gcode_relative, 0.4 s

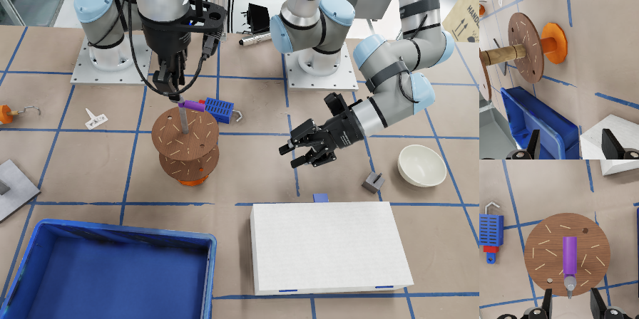R 444 -76 344, 0 0 -100, 98 -18 0, 40. L 501 175 173, 18 -80 -57, 14 60 -79, 60. Camera 878 10 813, -50 6 -86, 2 100 6

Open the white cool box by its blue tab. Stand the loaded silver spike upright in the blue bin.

T1 G91 G1 X0.0 Y0.0 Z0.0 A0.0 B0.0 C0.0 S39.6
T2 G91 G1 X3.4 Y12.8 Z-10.0 A9.3 B-5.8 C0.3 S60.2
